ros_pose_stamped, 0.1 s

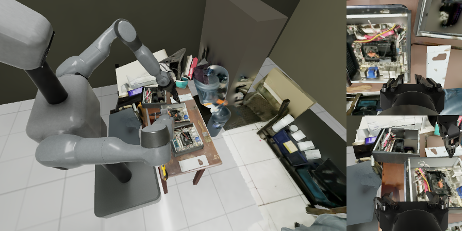R 431 125 82, 5 64 -77, 100 -9 0, 89. L 596 261 79, 40 -3 -92, 9 100 0, 31. Camera 325 -527 1024, 16 57 -81, 96 -27 0
right_pose: {position: {x: 0.4307, y: 0.1250, z: 0.0824}, orientation: {x: -0.695, y: -0.633, z: -0.250, w: 0.231}}
right_gripper: {position: 0.0893}
left_pose: {position: {x: 0.5957, y: 0.2611, z: 0.0793}, orientation: {x: 0.045, y: 0.978, z: -0.008, w: 0.203}}
left_gripper: {position: 0.0311}

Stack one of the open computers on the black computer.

right_pose: {position: {x: 0.4307, y: 0.1250, z: 0.0824}, orientation: {x: -0.695, y: -0.633, z: -0.249, w: 0.232}}
right_gripper: {position: 0.0854}
left_pose: {position: {x: 0.5955, y: 0.2612, z: 0.0791}, orientation: {x: 0.045, y: 0.978, z: -0.007, w: 0.203}}
left_gripper: {position: 0.0319}
